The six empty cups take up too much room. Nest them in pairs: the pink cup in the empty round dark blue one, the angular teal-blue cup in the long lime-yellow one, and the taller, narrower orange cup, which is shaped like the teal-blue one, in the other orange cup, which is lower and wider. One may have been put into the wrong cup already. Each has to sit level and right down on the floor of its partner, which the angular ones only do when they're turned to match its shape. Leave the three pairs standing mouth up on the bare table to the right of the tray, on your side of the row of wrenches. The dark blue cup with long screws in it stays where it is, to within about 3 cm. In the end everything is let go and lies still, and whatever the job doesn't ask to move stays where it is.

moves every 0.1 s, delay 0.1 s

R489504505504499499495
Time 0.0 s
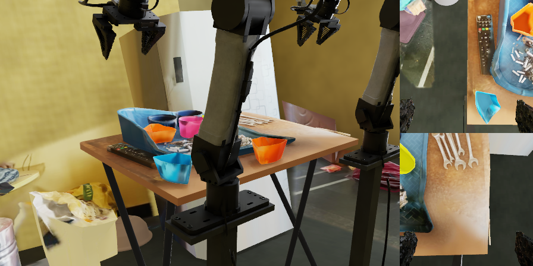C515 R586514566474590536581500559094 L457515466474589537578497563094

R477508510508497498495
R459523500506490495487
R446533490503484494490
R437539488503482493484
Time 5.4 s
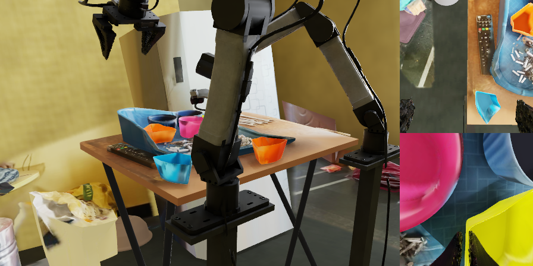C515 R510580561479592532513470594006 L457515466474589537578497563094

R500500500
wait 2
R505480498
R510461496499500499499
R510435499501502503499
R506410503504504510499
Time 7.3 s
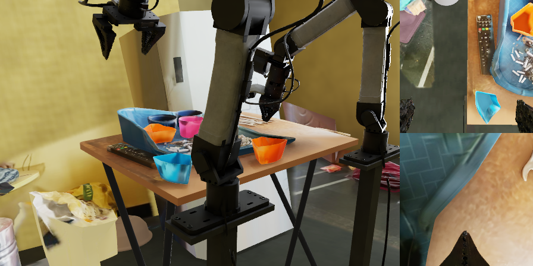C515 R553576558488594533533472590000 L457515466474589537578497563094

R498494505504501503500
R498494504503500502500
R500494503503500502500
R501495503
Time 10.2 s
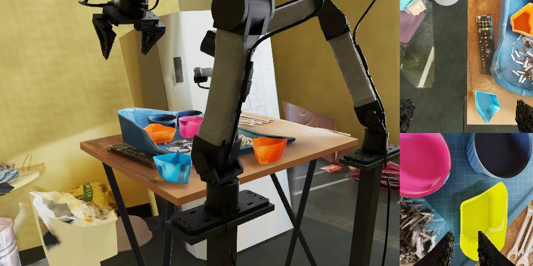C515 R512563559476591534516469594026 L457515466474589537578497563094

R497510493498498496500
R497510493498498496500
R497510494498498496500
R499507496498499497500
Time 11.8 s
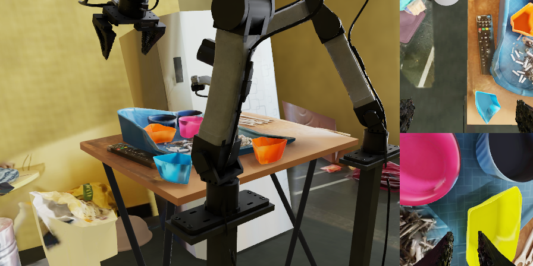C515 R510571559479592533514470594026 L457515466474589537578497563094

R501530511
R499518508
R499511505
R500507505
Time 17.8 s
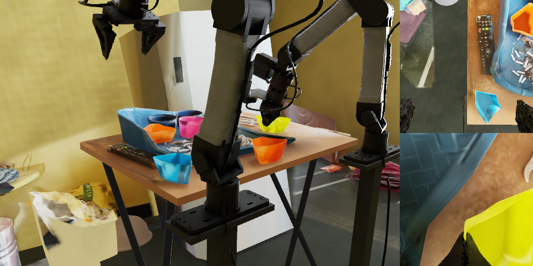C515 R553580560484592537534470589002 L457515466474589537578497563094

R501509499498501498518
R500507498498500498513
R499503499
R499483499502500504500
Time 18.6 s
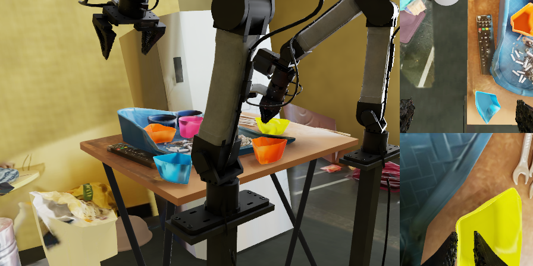C515 R552575560480590540538470587018 L457515466474589537578497563094

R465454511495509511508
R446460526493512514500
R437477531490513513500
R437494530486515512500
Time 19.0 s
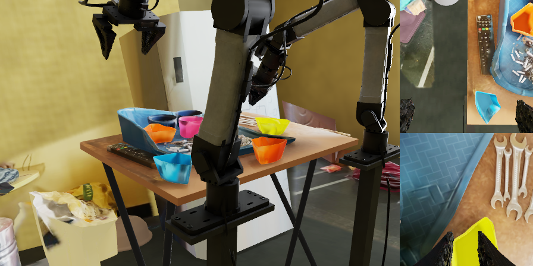C515 R539561567473586542550475583026 L457515466474589537578497563094

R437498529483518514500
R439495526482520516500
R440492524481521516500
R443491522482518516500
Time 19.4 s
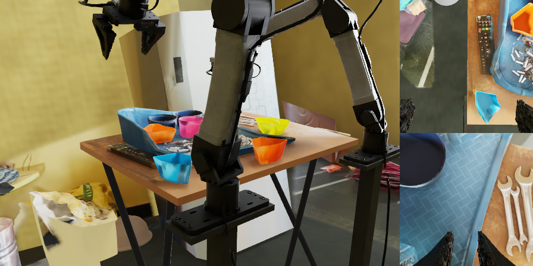C515 R517561580468587538566492574026 L457515466474589537578497563094

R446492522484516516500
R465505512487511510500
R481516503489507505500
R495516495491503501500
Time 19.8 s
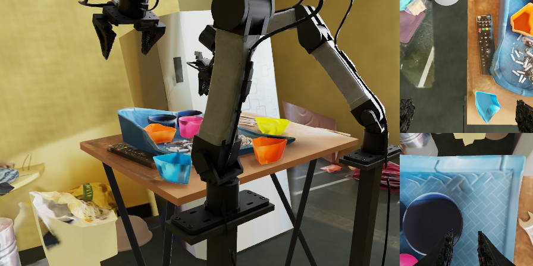C515 R501560589460585535577510563026 L457515466474589537578497563094

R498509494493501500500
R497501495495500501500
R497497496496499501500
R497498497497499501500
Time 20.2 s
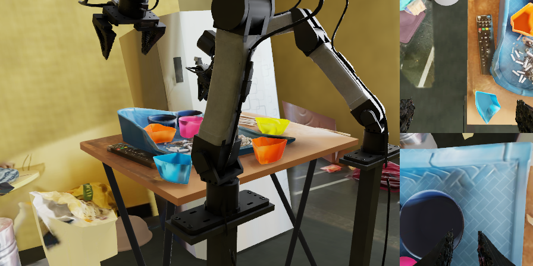C515 R501563588462586533579513560026 L457515466474589537578497563094

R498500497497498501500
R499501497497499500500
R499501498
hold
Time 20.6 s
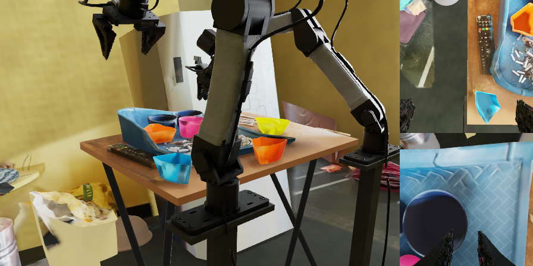C515 R500563588461587531579514560026 L457515466474589537578497563094

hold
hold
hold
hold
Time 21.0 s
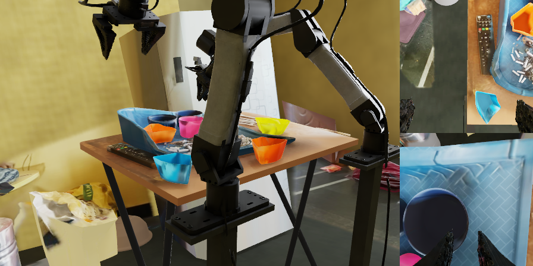C515 R500563587461587529579515560026 L457515466474589537578497563094

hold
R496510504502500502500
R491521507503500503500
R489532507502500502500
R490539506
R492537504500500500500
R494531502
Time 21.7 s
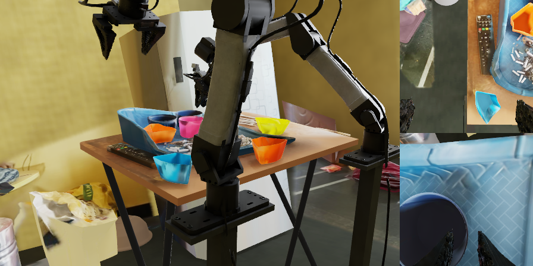C515 R498573589461587529579515560026 L457515466474589537578497563094

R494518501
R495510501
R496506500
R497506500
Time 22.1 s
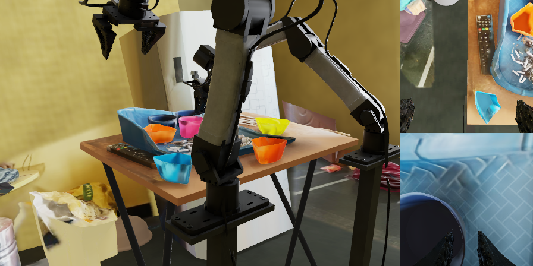C515 R497576589461587530579515560026 L457515466474589537578497563094

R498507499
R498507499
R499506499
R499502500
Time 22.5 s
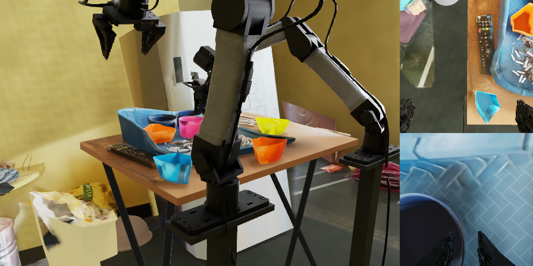C515 R497577589461587530579515560026 L457515466474589537578497563094

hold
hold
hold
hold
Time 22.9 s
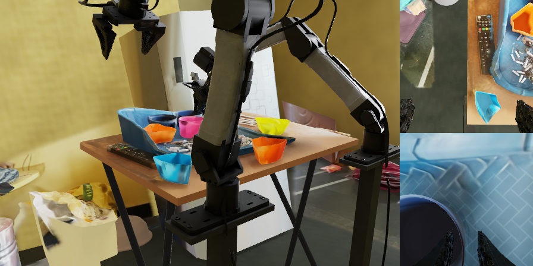C515 R497577590460586530579515560026 L457515466474589537578497563094

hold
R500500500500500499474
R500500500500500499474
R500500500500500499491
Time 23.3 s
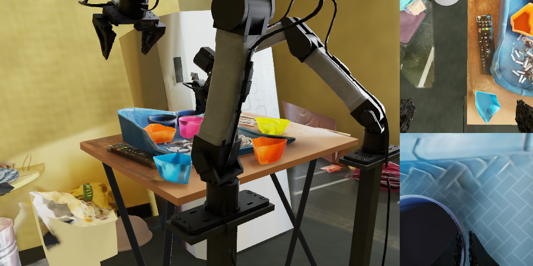C515 R497577590460586530579515560007 L457515466474589537578497563094

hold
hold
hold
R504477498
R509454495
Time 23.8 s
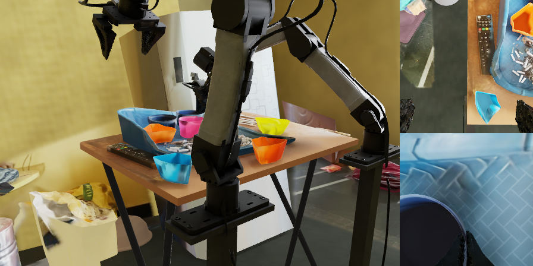C515 R497577590461587530579515560005 L457515466474589537578497563094

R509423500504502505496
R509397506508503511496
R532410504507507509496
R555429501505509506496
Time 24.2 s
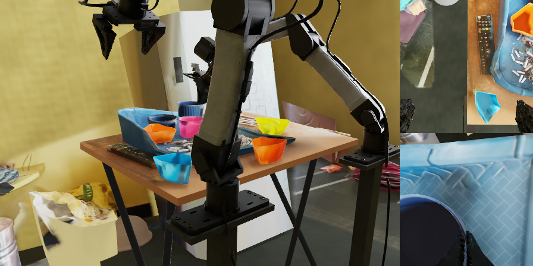C515 R498562589458585532579517559005 L457515466474589537578497563094

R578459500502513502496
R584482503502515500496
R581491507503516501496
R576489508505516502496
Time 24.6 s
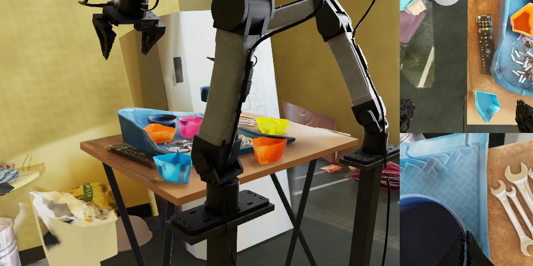C515 R522557587465588533586516549005 L457515466474589537578497563094

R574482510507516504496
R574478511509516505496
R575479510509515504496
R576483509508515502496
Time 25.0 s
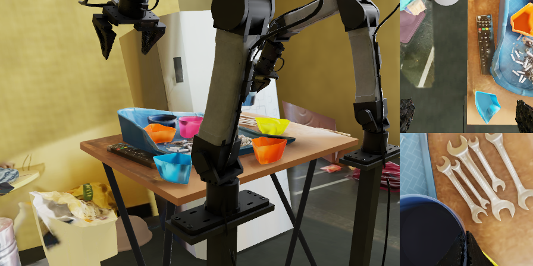C515 R548558588473589537593514534005 L457515466474589537578497563094

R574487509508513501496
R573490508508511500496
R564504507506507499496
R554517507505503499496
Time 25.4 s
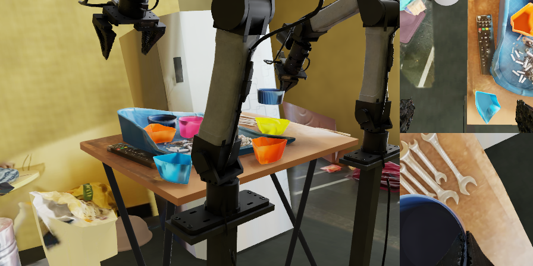C515 R577559590483589543598513513005 L457515466474589537578497563094

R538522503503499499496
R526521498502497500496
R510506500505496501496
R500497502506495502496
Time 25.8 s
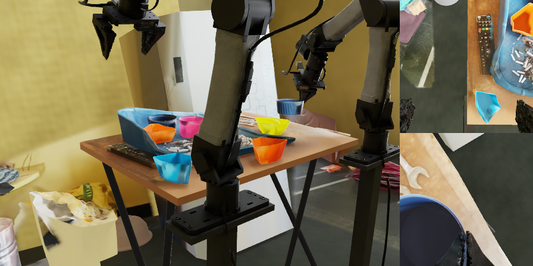C515 R590568590488591540599510508005 L457515466474589537578497563094

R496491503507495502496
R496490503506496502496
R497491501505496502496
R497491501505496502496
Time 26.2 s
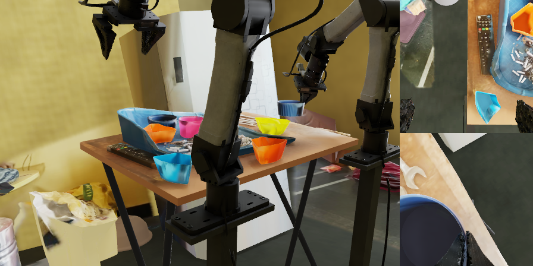C515 R590569590486590541599511510005 L457515466474589537578497563094

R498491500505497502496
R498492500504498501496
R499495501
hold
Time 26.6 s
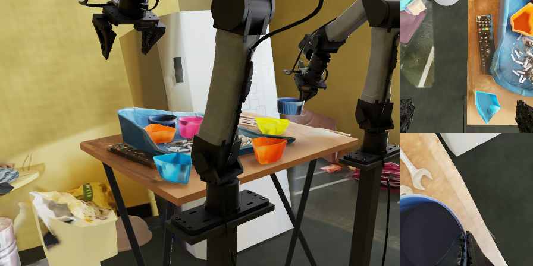C515 R589567590484588545599511513005 L457515466474589537578497563094

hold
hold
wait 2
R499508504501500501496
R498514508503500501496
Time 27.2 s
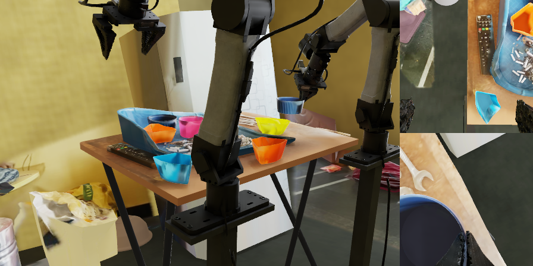C515 R589567591484588545598511513005 L457515466474589537578497563094

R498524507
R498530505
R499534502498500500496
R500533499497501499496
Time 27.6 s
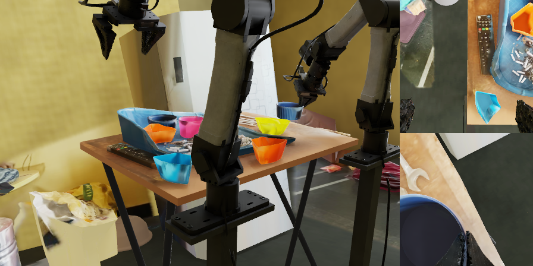C515 R589573590483587547598512513005 L457515466474589537578497563094

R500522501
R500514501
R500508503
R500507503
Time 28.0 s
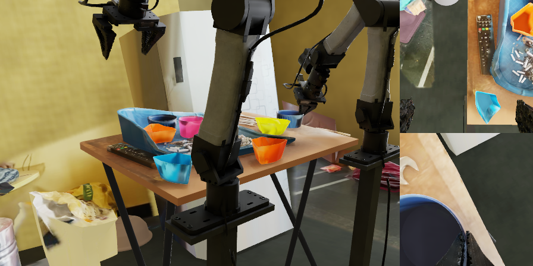C515 R590579590484587546598512513005 L457515466474589537578497563094

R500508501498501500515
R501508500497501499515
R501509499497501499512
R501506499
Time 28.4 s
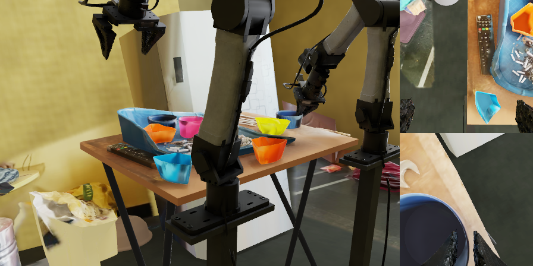C515 R589579591483587546598512513018 L457515466474589537578497563094

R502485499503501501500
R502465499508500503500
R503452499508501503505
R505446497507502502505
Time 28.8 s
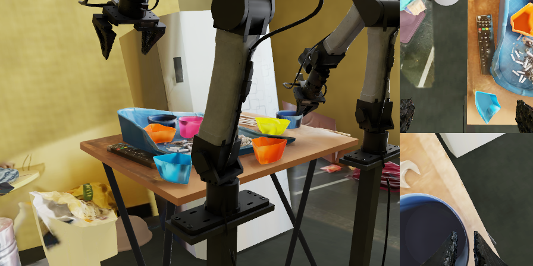C515 R589576591483586548598512514019 L457515466474589537578497563094

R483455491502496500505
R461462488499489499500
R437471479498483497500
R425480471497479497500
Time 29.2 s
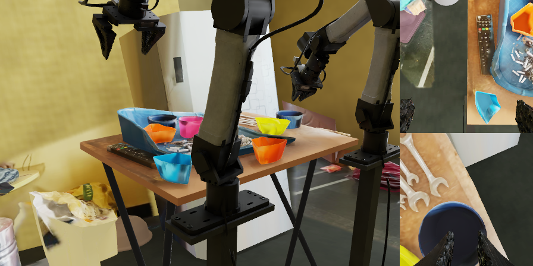C515 R578561589475582551596514526025 L457515466474589537578497563094

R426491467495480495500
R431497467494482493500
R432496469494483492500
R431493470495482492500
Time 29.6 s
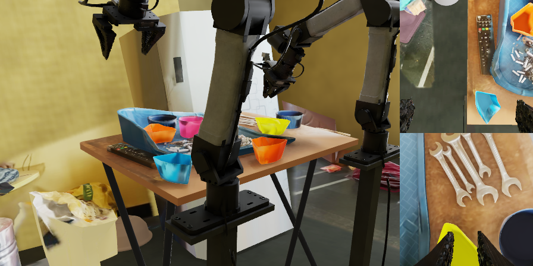C515 R550559579465585539586513550025 L457515466474589537578497563094

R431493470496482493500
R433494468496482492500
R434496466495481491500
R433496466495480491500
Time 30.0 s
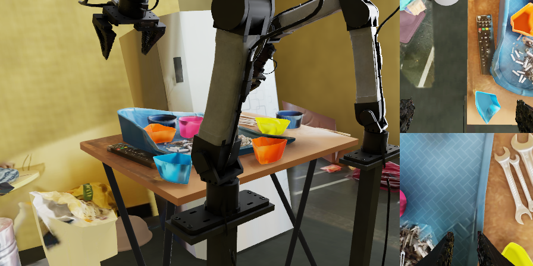C515 R527558571461587529575512566025 L457515466474589537578497563094

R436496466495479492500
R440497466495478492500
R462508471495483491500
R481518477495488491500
